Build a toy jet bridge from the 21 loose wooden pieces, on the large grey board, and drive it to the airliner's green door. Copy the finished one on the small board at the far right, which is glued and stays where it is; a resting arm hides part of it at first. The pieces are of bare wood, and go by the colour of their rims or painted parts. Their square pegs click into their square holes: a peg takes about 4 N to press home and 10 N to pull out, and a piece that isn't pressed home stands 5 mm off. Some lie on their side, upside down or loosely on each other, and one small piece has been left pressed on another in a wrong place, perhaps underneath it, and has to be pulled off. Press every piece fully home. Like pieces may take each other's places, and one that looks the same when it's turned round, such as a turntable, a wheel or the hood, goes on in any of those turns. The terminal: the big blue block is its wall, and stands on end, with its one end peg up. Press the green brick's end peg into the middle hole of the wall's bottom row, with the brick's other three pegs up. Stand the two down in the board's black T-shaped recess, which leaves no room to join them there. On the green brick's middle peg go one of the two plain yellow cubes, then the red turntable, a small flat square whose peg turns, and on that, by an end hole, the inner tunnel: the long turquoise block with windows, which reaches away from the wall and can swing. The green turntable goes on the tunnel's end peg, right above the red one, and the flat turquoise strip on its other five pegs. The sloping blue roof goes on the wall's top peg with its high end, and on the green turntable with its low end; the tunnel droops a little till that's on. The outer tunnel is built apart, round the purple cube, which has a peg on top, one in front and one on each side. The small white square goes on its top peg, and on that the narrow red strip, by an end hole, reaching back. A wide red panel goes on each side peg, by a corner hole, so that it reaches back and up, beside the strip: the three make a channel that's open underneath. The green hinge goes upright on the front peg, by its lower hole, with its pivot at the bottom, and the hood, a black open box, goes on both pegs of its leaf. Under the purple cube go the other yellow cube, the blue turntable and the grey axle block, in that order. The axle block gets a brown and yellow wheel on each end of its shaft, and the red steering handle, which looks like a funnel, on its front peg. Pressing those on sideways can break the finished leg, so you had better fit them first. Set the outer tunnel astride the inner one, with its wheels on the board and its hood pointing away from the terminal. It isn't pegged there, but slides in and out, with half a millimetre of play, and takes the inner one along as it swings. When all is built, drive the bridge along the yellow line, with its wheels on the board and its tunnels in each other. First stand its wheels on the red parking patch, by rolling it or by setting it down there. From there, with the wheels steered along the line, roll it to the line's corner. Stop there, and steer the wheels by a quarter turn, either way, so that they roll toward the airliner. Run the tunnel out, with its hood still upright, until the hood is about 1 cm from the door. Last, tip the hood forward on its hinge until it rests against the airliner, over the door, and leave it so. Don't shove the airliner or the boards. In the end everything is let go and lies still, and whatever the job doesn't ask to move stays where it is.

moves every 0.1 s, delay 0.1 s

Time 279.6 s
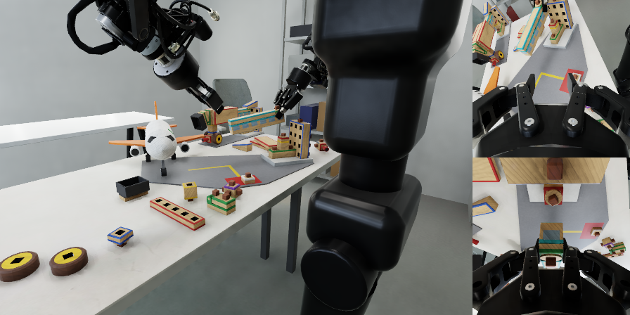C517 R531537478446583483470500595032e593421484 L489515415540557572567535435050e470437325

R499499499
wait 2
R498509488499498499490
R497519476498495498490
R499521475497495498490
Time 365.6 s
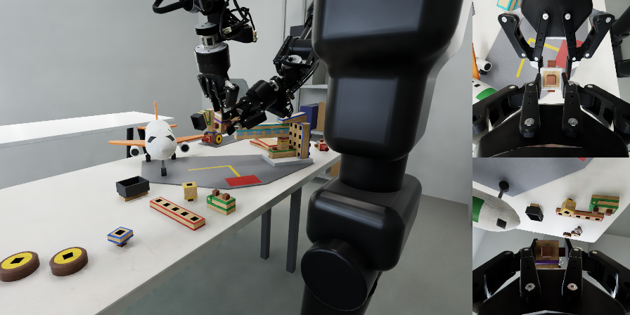C517 R486535421428554457438476575043e568451481 L493524425509591540565525428031e474424354

R503504502 L502500501
R503504502 L502501501
R503504502
R502504501
R502504501
R502503501
R501503501
R501503501
R501502501
R501502501
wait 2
R500500500 L500500500
R499498499 L500500499
L500500499500500500521
L499500499500500500521
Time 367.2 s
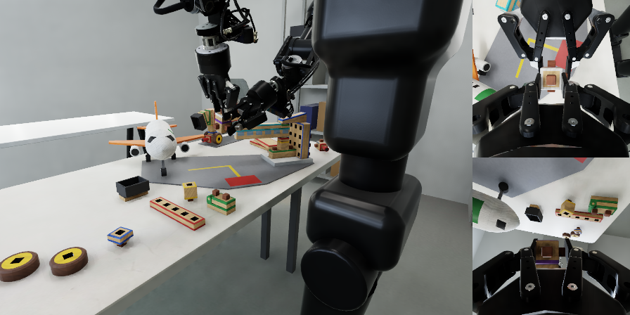C517 R487536421428555457437476574043e568451481 L494525425509591540565525428039e474423353

L499486496501500499514
L497472490501500499500
L495472492502500499500
R501493504504496504490 L499471500506500495500
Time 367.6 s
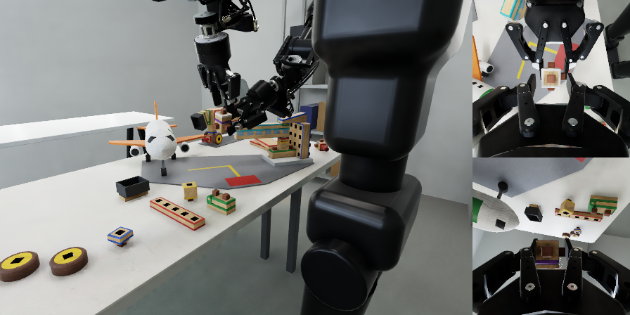C517 R487535421428555457437475573043e568450482 L494515423513590542565525428048e475420347

R503487507508492508490 L503468505509501491500
R503489509507493507490 L502472505508500492500
R502488510508493507490 L500476506510499492500
R503486510511491510490 L501476507513500489500
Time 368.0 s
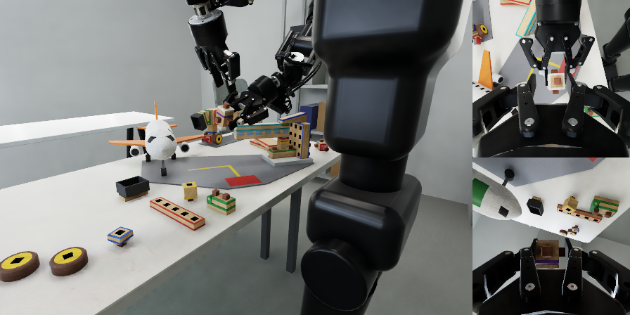C517 R488530423428552454432459561043e570446482 L497502426525580554566526430048e474421338

R502484511512490511490 L498480504514499488500
R503485511512491511490 L495484502514498489500
R501485511513491511490 L493490499515498489500
R501486510513491511490 L491495497515498490500
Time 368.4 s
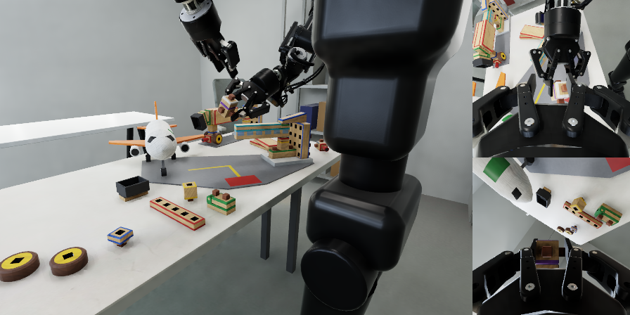C517 R489524426427549452433439541043e572441483 L497494428537560570571531436048e473427330

R500486510513491512490 L487506493515497491500
R500487509512491511490 L485514490516496492500
R500488509512492511490 L488530492512496494500
R499487509513492512490e508495504 L493539497508497496500
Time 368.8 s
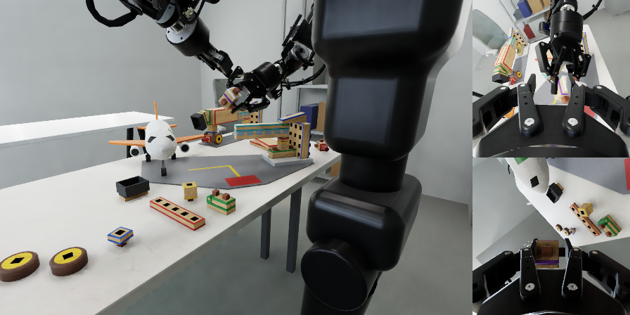C517 R488519429426545451439424523043e574437483 L492497427539541583576537446048e471433327

R499488508513492511490e509497505 L499529499503499498500
R497487507512493512490 L500514497
R497488507513493512490 L500504498
R498489507513493512490 L499503498e500507494
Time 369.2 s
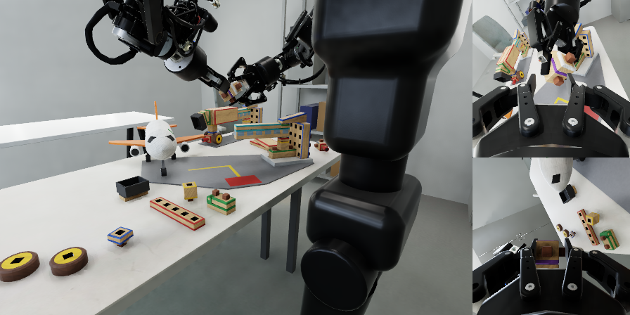C517 R487513431424542450453412497043e576435484 L492503427539537584576537447048e469439328

R498489507513493512490 L499503499e500508493
R497490507513493512490e510502506 L498503498
R497490506513493512490e512505508 L499503498
R497489506512494512490
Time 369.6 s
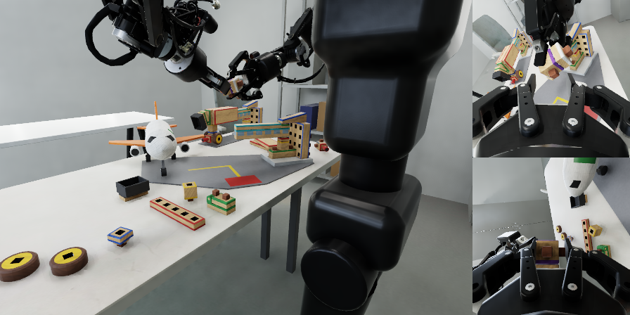C517 R486509432423539449468408478043e578434485 L492504427539538584577537447048e469440327

R498490505513494512490
R497489505513493512490
R498490505513493512490e509504505 Le501507494
R498490505514494512490e511506507 Le501508493
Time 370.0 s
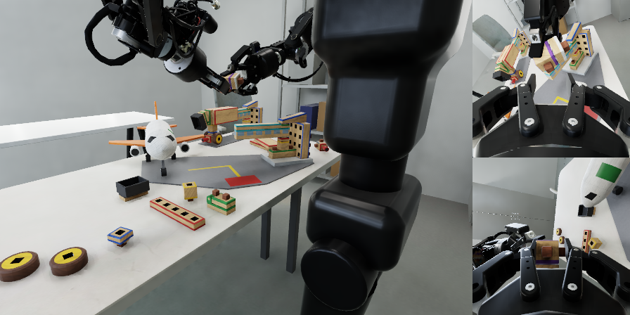C517 R485504433423536447488410457043e580434486 L492504427539538584576537447048e469441326

R498490505513494512490
R499491503512493512490
R499491503513494513490
R500492503513494512490e507504504
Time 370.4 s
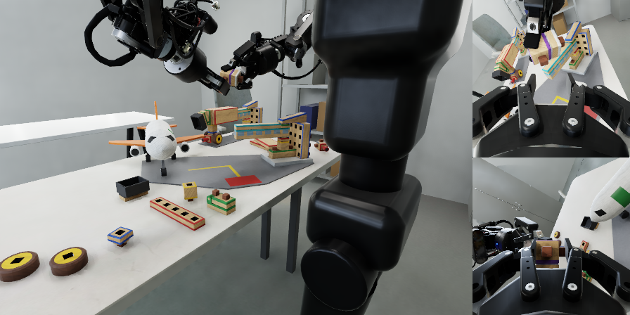C517 R484500434421532447508420441043e582435487 L492504427539538584577537447048e469442325

R501492501513493512490e509505505
R499492504513494512490
R500493503513494512490
R501493502513493512490 Le501505495
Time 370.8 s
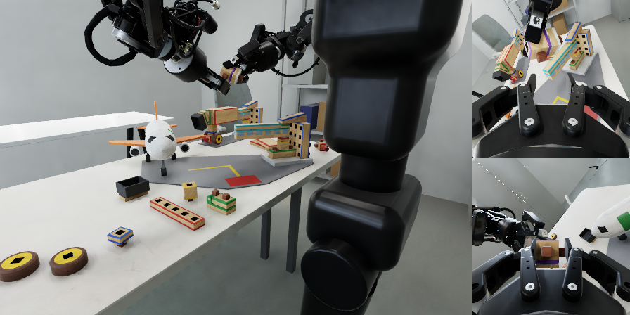C517 R485496434422528444528436428043e584435488 L492504427539538584577537448048e469442325

R502496501513493511490e505503503 Le501506495
R501496500514493511490e505504503
R500495501513494512490
R500496500513494512490
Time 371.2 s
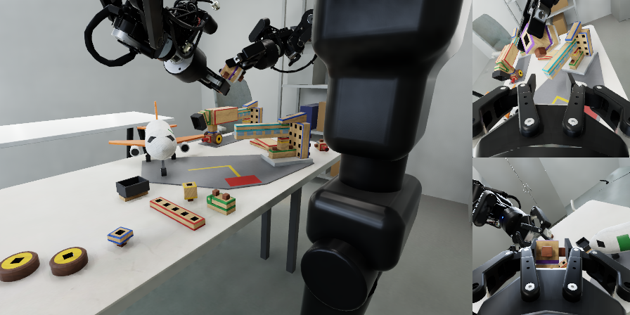C517 R485493433424527441545457422043e584435488 L492505426539538584577537447048e469443324

R501499499514493511490
R502501498514493511490
R501502498514493511490e499503501
R501504497514492511490e500505501
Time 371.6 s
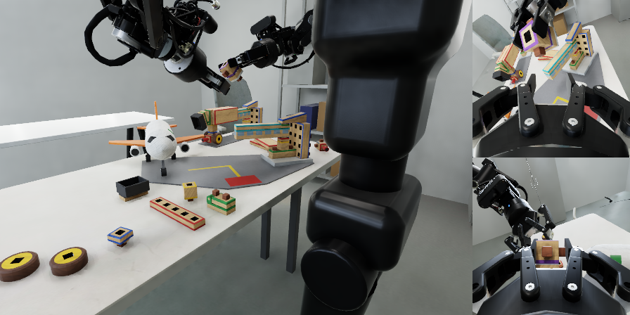C517 R486493431426527438560485422043e583434487 L492504427539538584577537448048e469444324

R500503497513493511490
R501505496513493510490
R501507495514492510490
R500508496515492510490e498506501
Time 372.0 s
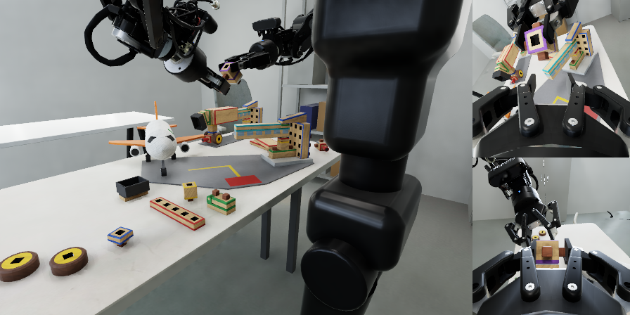C517 R487494429428527436568507427043e582435487 L492504427539538584577537447048e469444324

R500509495514493510490e500509502
R499507497511494509490 Le501505496
R499506498508496506490 Le501505496
R499507497507497504490
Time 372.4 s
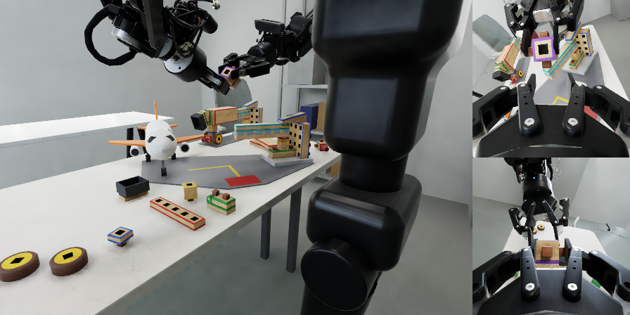C517 R487497426431530434572528437043e581437487 L492504427539538584577537447048e469444323

R500508497507496504490e502510503
R499508497507496504490e503513505 L500498501
R498506500506497504490
R499505500504498503490
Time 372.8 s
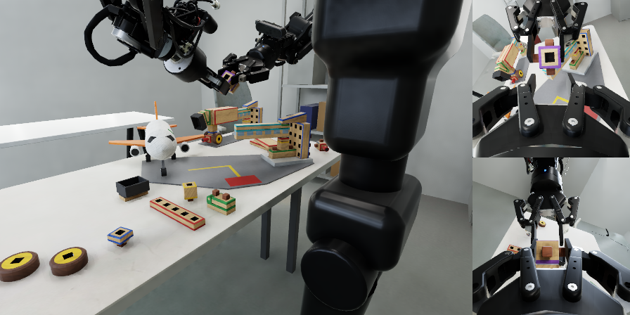C517 R487500425433533434574538444043e580440487 L492504427539538584577537448048e469445323

R499503500
R500502500
hold
hold
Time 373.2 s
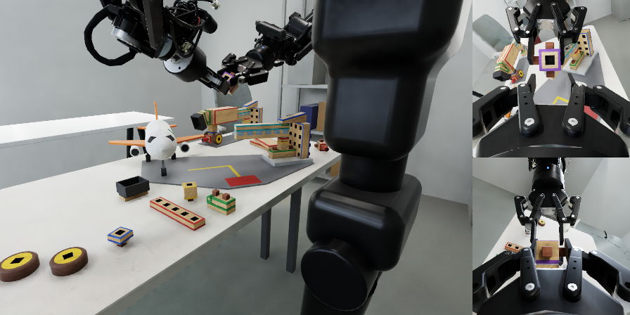C517 R486500425433533433574540445043e580440487 L492504427539538584577537448048e469445324

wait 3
L504503507
L506505512
L508505512
L506504510
L504504509
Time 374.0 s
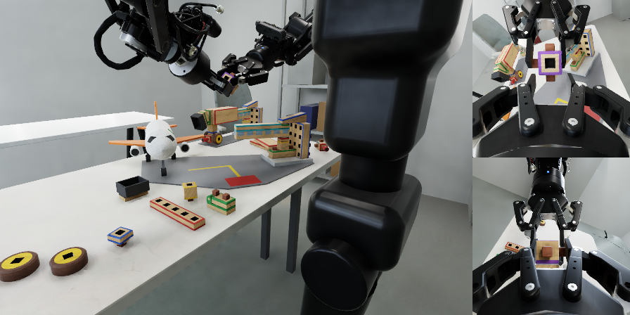C517 R487500425433533433574540445043e580440487 L494506431539538584577537448048e468446326

L504503508
L503503508499499500500
L503503507
L505501507
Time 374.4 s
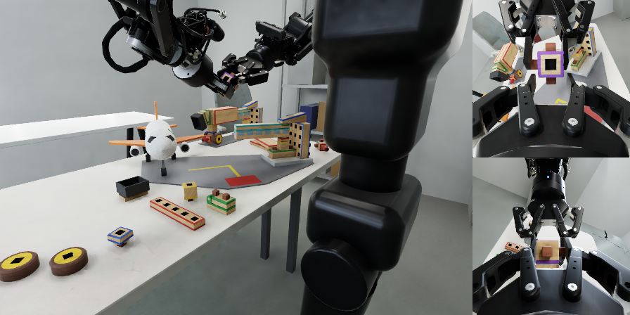C517 R487500425433533433574540445043e580440487 L495508433538539584577536448048e467447329

L504501507
L503500505501501499460
L501500502501500500460
L501500501500500500464
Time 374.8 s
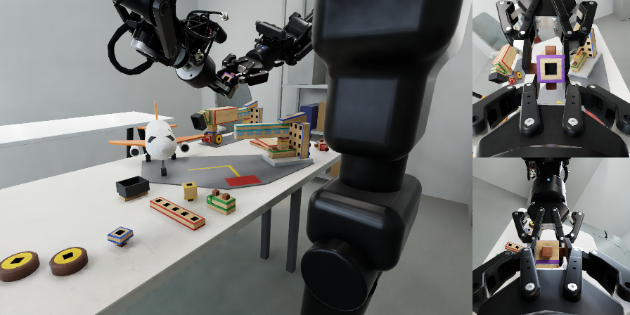C517 R487500425433533434574540445043e580440487 L496508435538538584577537448031e467448330

L501500501500500500469
L500500501500500500469
L500499500500500500469
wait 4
R500500501500500500520
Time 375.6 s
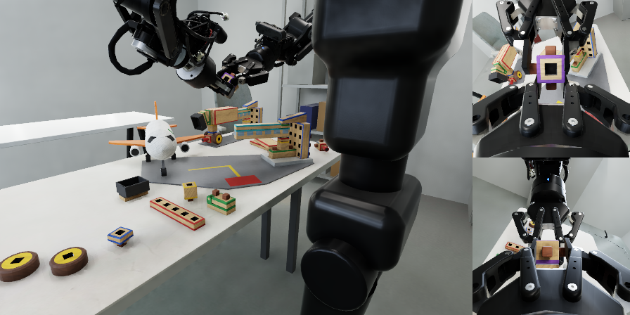C517 R487500425433533434574540445043e580440487 L496508435538539584577536448031e467448330

R500500501501501500520
R507497507501501500518 L502500499499498492490
R513494513500500500505e521502509 L502502497498495485490
R516493519e527503511 L501505495497493483490
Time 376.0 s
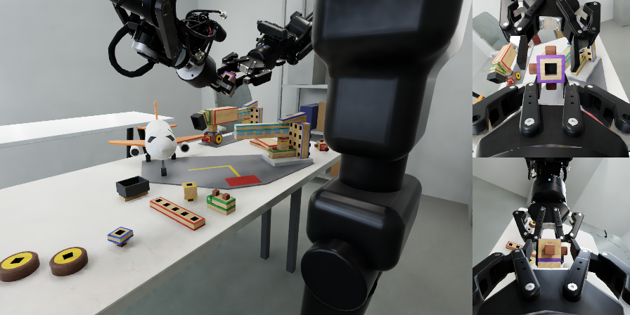C517 R489499426433534433574540446061e583439488 L496507435539535585582527450031e467449330

R516491520 L502505495497493483490
R509494513 L501504495497493483490
R502498506 L500505495497492483490
R500500501 L499505495497492483490
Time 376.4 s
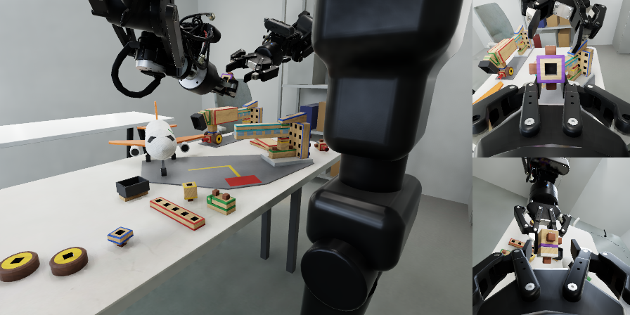C517 R493497431433533434574539445061e590440491 L496507434538529588591504459031e467452328

Re506507503 L499505494496492483490
Re507508503 L498505494496492483490
L499506494496492484490
L499507494495492484490
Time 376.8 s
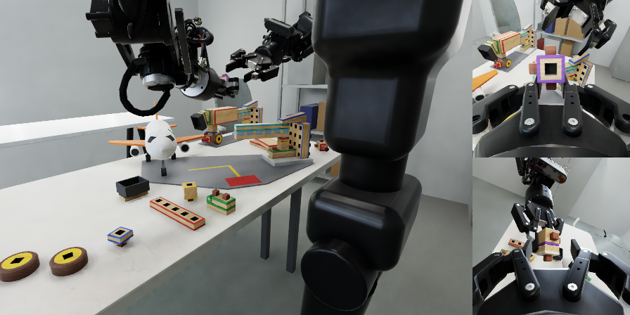C517 R493497431433533434574539445061e591441491 L495508432534525591593479470031e468455326

L498507494495492484490
L497508493495491484490
L497508493495491484490
Re505507502 L497509493494491484490
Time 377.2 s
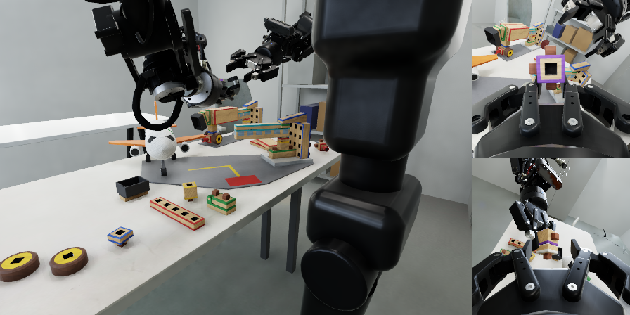C517 R493497431433533434574540445061e591442492 L493511431528524593587453486031e469457323

Re505507502 L496509493494491484490
L496510493494490485490e505507489
L496510492494490485490e505507488
L496511491494490485490
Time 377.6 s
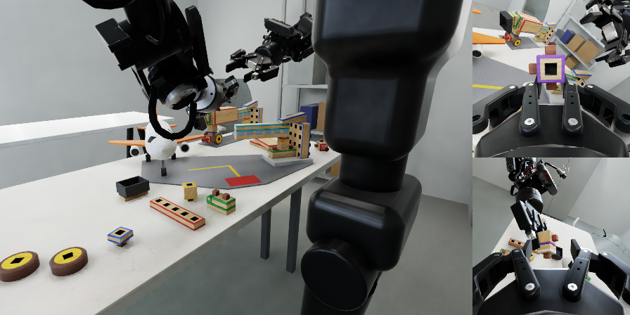C517 R493497431433533434573540445061e592443492 L491513429521526594577436500031e470459321

L495512491493489486490
L495512492493489486490
L495512491493490486490
L495513490493489486490
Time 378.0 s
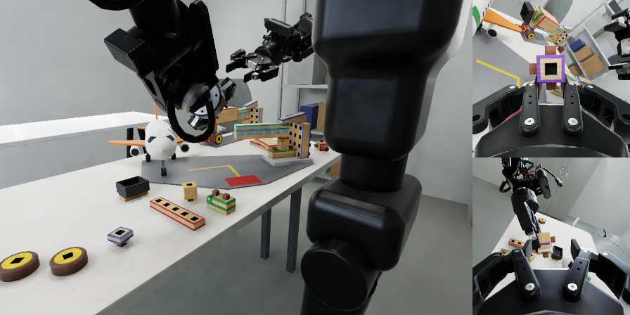C517 R493497431433533434574540445061e592443492 L487518426512532594561423518031e471460318

L495513490492489487490
Re504505502 L495513490492489487490
Re504506502 L495513489492488487490
L496514488492488488490
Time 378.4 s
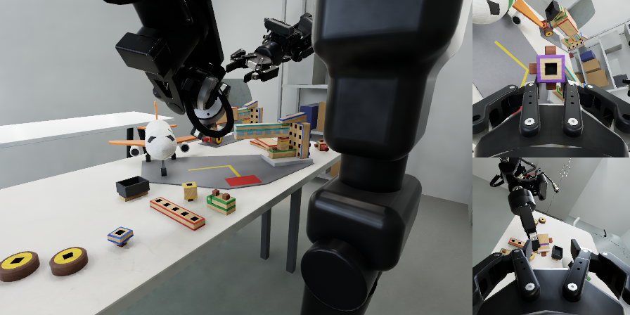C517 R493497431433533434574540445061e593444492 L484524422504541591541416536031e472460315

L495514488492488488490
L495514487492488488490
L495515487491488489490
L496515486491488489490
